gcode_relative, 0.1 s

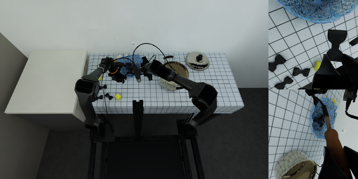R 324 -15 272, 55 22 -80, 76 27 59, 30. L 333 146 117, 0 -27 -96, -40 -88 25, 32. Camera -197 43 1008, 46 1 -89, -3 -100 -2

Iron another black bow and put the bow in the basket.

T1 G91 G1 X-1.1 Y2.6 Z-3.9 A0.0 B0.0 C0.0 S0.0
T2 G91 G1 X0.0 Y0.0 Z0.0 A0.0 B0.0 C0.0 S0.0
